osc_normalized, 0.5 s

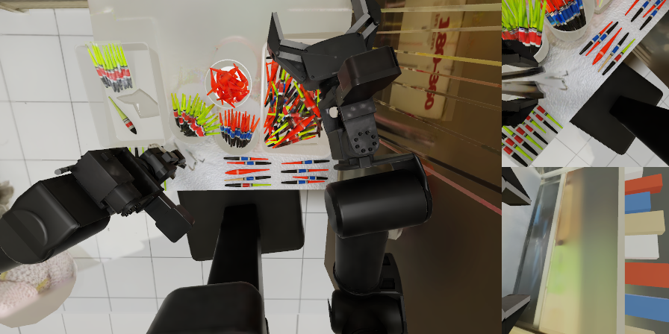R 461 -221 279, 96 15 -24, 15 -99 0, 107. L 213 72 124, -16 -10 -98, -57 82 1, 43. Camera 344 -122 699, -26 4 -96, -13 -99 0

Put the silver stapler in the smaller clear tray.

[0.000, 0.000, 0.000, 0.000, 0.000, 0.000, -1.00, 0.628, 0.452, -0.038, 0.002, -0.002, 0.469, 1.00]
